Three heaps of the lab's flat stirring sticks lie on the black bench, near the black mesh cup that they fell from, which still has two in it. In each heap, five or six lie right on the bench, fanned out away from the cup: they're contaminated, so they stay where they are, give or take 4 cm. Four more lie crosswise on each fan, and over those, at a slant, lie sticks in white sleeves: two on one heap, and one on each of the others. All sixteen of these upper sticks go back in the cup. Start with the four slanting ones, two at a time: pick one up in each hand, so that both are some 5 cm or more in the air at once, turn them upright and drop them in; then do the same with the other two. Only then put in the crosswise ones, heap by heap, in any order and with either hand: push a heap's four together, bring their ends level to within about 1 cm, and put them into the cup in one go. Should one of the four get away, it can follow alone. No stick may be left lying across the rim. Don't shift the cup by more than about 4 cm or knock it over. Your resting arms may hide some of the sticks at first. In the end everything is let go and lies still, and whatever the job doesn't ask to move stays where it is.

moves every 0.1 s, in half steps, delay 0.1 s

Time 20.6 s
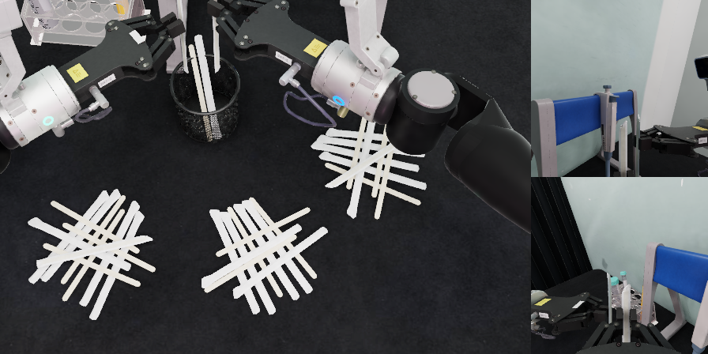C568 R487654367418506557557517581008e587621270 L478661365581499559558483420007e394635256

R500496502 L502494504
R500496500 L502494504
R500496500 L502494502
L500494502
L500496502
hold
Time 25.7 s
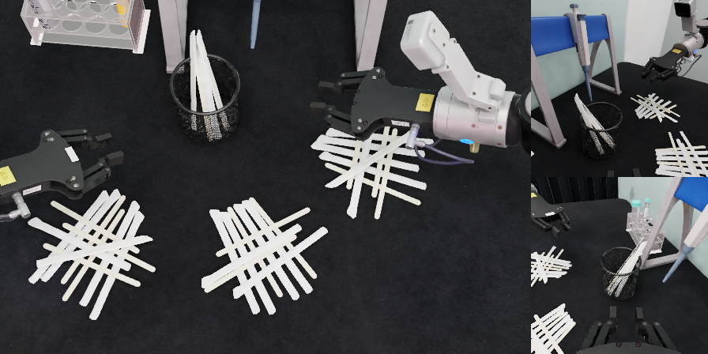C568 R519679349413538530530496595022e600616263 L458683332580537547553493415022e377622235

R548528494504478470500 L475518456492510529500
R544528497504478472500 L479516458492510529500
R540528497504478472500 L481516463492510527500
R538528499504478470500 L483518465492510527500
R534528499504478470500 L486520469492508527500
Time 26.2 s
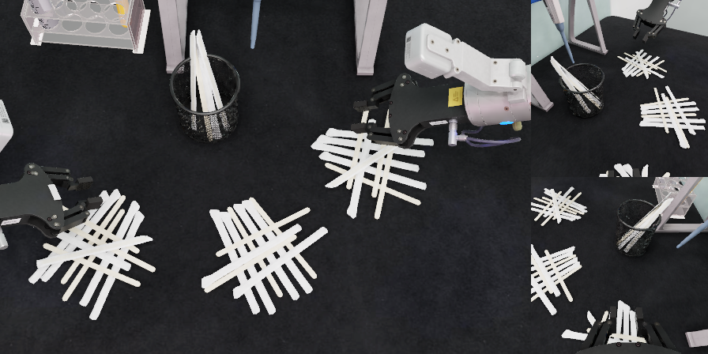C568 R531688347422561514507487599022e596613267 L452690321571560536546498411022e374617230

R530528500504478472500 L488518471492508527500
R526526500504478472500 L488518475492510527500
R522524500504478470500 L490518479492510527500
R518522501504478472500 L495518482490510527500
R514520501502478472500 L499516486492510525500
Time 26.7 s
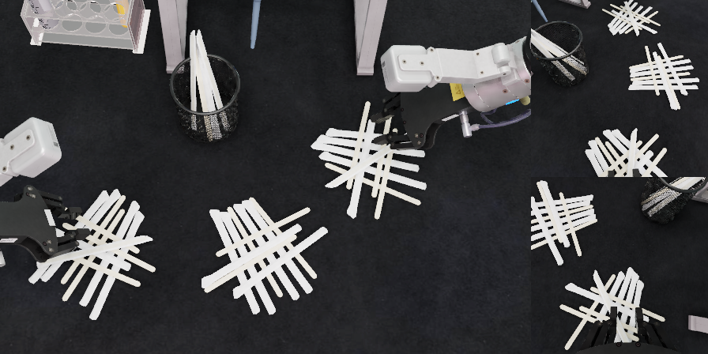C568 R539695346440580501483486597022e587611273 L447697313555580524539501408022e374615231

R508512499501488482500 L504506496497506514500
R504510502503488484500 L504506496495506514500
R512514499502484480500 L498510494494508521500
R504508500501486484500 L502506498495506514500
R504508502502484480500 L502506500495506516500e512514523
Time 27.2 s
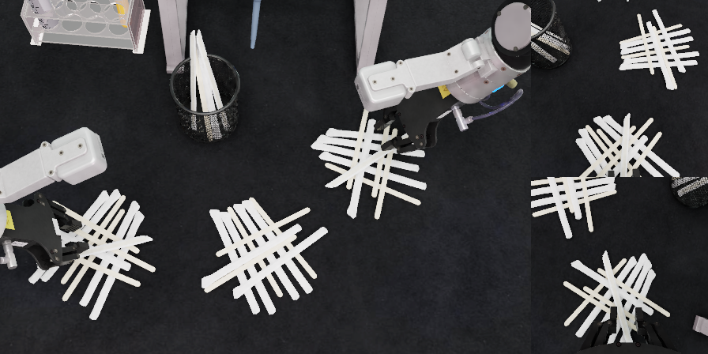C568 R541700345456590495467489594022e579610276 L447700310542590516534501406022e376617237

R506512502504480476500 L498510500494508525500e519514533
R500506500501486484500 L506506500495506514500
R502504500500486480500 L504504502495506516500
R506508502504480474500 L496506504492508525500
R498504500502480476500 L504502506494510521500
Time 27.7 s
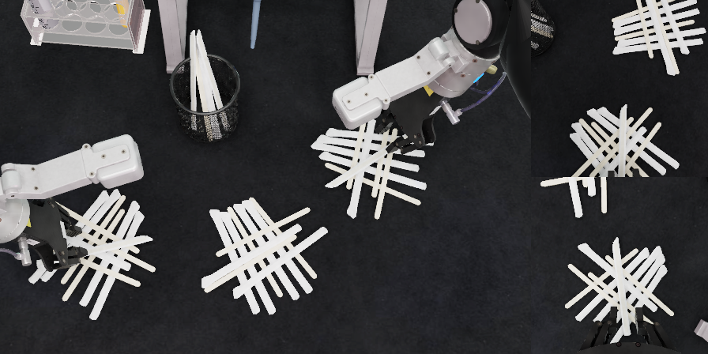C568 R543703345476597491451495587022e571610278 L446703309525597508528500404022e380618244

R498502500502486480500 L503498508495506518500
R498500502501492490500 L500498504499502510500
R498498500 L504496506
hold
hold
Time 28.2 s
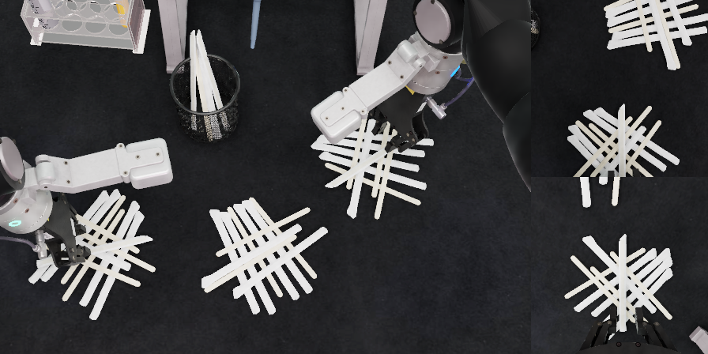C568 R542703346487599491443500582022e566609279 L446703309515599504525500403022e384618251

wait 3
R496504494502502498500 L504504504498500504500
R491510491504502496500 L512510505498500506500
R485516485505498492500 L522518504497500508500
R483522483507498489500 L527524506497500512500
R487512487504498494500e516500497 L518518503499502508500
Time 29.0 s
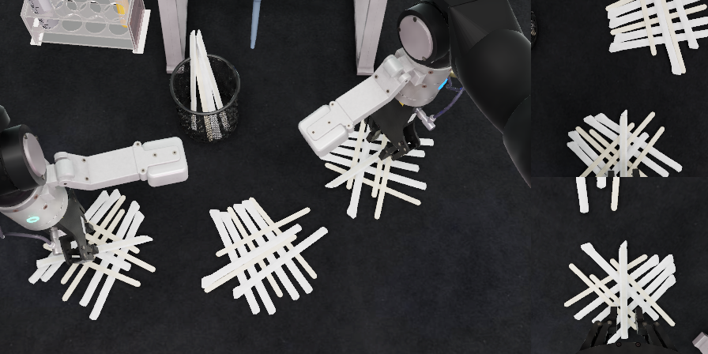C568 R540706344492599494444500583022e567606279 L449706311510599503525500403022e387619254

R493512490504500494500e514508497 L514518501497502508500
R485518493506502496500 L510522501497500510500
R487516491504498496500 L512516501498500506500
R494512496504500496500 L506514502498500506500
R498512500504500494500 L502516500496500506500e517492519
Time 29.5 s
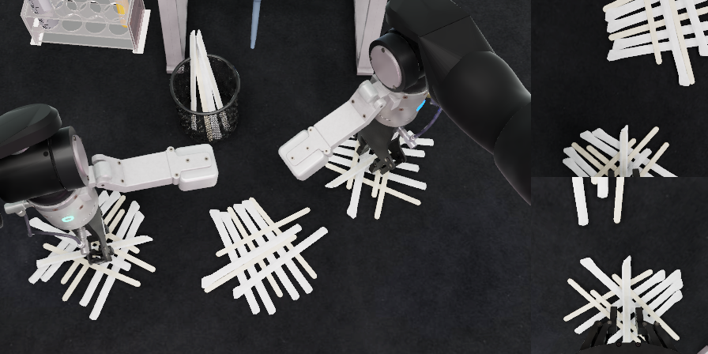C568 R538710341497600498444500583022e569606279 L452710311503600501525500403022e393621260

R496510498 L506514498498500506500e515490517
R496512498e506514498 L500510504
R500512500e508516497 L502512500
R498510498 L502512500
R500506500 L502510498
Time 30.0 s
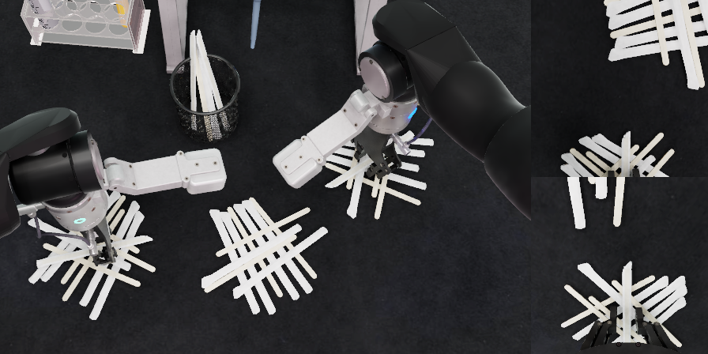C568 R538713341500600499444500583022e569608279 L452713312500600501525501403022e395620263

R500506500502500500493 L502506498498500498493
R500506500502500500493 L502506498498500500493
R500506500500500500489 L500508496498500500490
R500506500500500500493 L500508496500500500493
R500506498 L498508496e502490506
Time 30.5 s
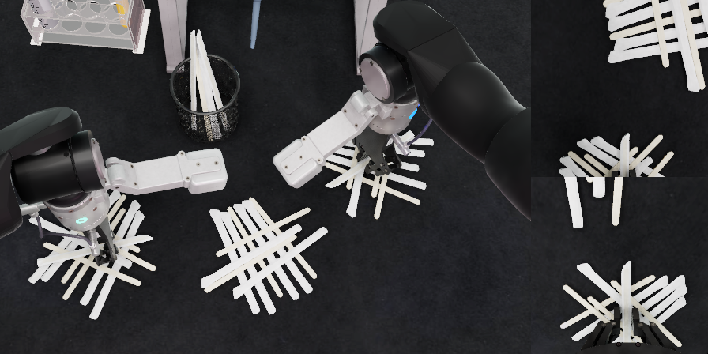C568 R538713341500600500444500583011e569608279 L453713312501600500525500403011e396620263

R498504498 L498506498e502488506
R498504498500500500491 L496504498498502502492
R498504498500500500491 L498504498498502502492
R498504498500500500494 L496504498500500502494
R498504498500498500494 L496504498500500502494
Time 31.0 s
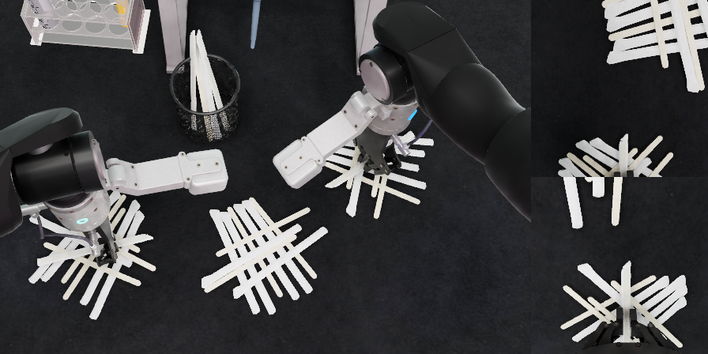C568 R538713341500600500445500583007e569608279 L453713312501600500525500403007e396619263

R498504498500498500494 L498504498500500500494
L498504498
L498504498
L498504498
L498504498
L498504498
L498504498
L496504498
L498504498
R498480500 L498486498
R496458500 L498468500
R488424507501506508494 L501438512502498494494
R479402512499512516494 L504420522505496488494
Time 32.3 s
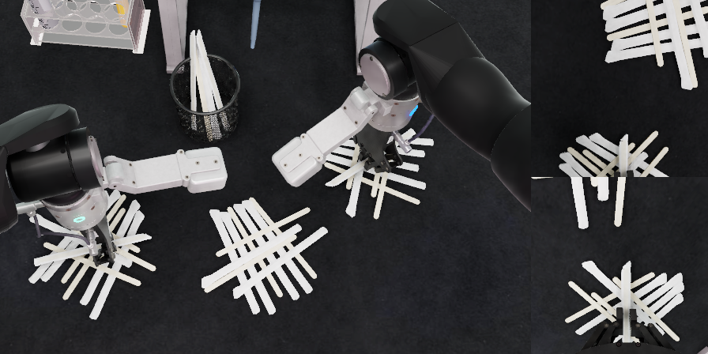C568 R537708341499600499445500583007e571605278 L453709311501600500525499403007e395617263

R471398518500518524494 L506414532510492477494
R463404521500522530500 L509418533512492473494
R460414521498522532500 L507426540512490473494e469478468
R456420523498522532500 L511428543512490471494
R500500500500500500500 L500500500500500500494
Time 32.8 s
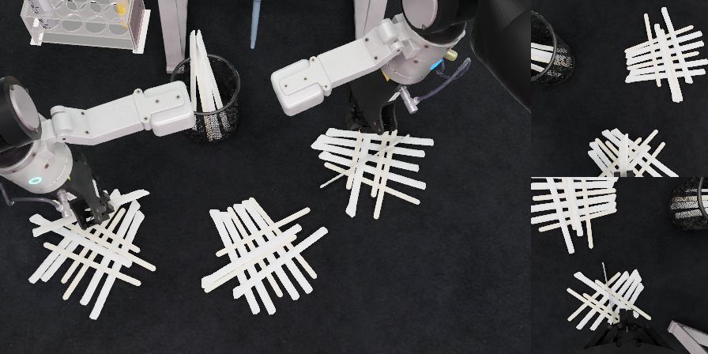C568 R528685344474597500461490592000e578597276 L456690319523597508531501405007e388611257

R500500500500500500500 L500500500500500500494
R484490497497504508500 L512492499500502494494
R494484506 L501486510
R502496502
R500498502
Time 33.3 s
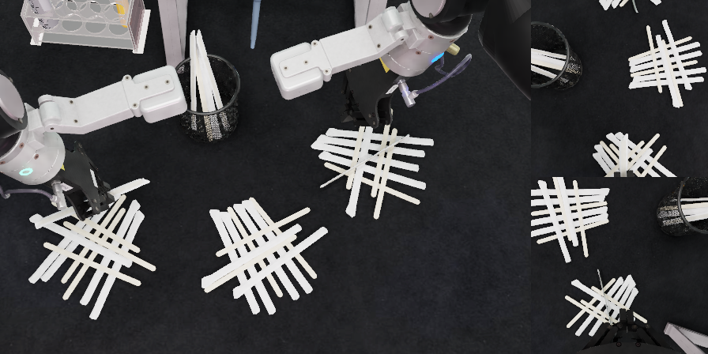C568 R526684345471596500464490593000e579597276 L456688320525596509532501405007e387611256

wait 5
R506512498502498496522
R512526493502496494522
R519544488499494490517
R525554486501494488500
R523556486501494486500
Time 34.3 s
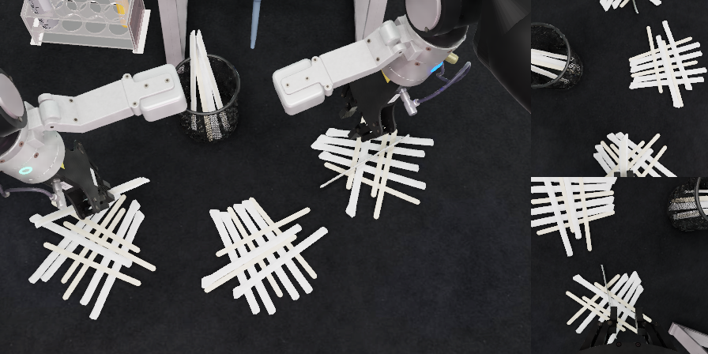C568 R529688344475597500461490591022e578598276 L456688320525596509532501405007e387611256

R521554486499492486500
R515552491501492488500
R513548493501494488500
R510544493501494486500
R506540498501492486500
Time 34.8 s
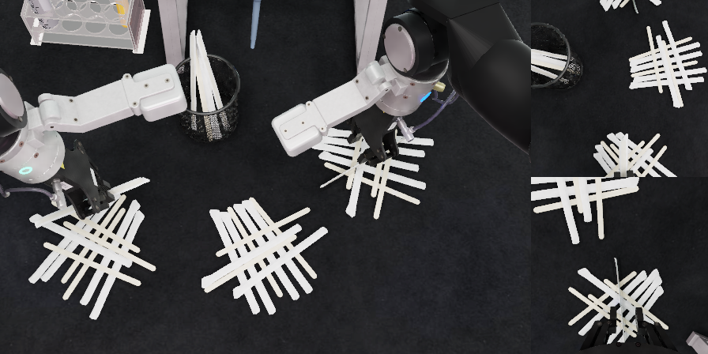C568 R533702341488599499453495588022e575602277 L456688320525596509532501405007e387611256

R504524498501494492500
R504522500501496492500
R506524500501496490500
R502520498499496492500
R504516500502496494500
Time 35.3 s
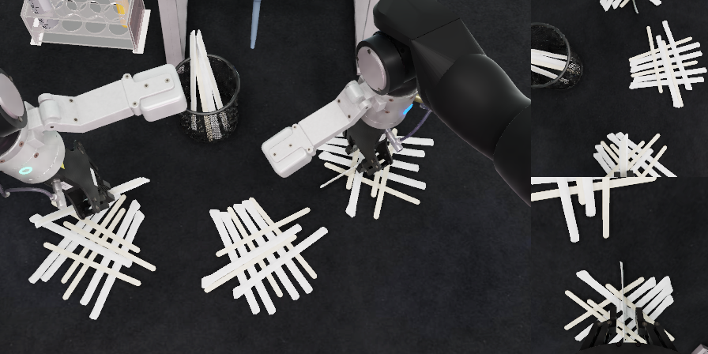C568 R534708341496600500449498586022e570605279 L456688320525596509532501405007e387611256

R504514502502496494500
R502514498
R502514498
R504514500
R502512502
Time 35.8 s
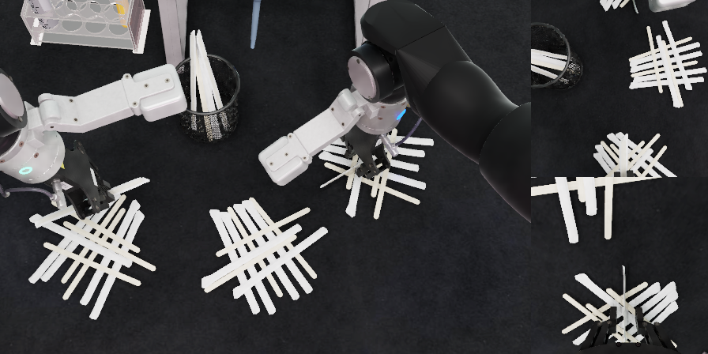C568 R534712340499600500447500585022e568607279 L456688320525596509532501405007e387611256

R502508502
R502506502500500498493
R502504500500500498493
R502506498500500498489
R504506500500500500493
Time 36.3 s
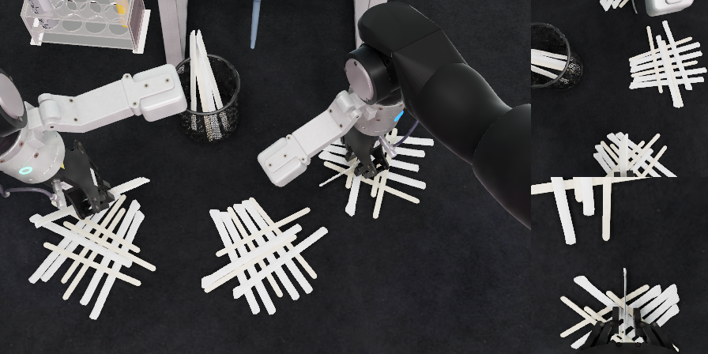C568 R534713341500600500447500585015e567608279 L456688320525596509532501405007e387611256

R502504500
hold
R502502500502500500491
R502502500502500500491
hold
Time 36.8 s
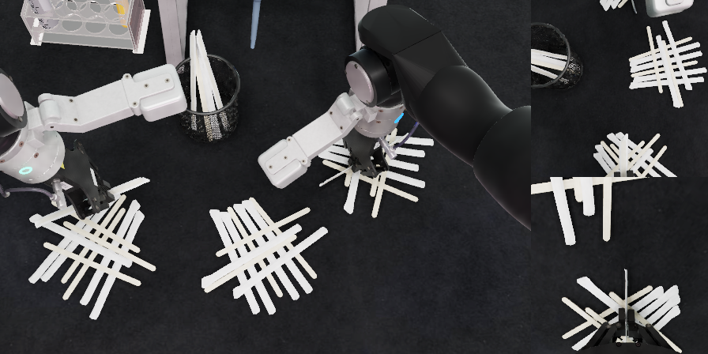C568 R534713341500600500447499585002e568608279 L456688320525596509532501405007e387611256

hold
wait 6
R498478502 L500488502504498494494
R498456502 L502476506505496488494
R490436505498504506500 L501468514505494486494
R484428505499508512500 L502466522505494486494
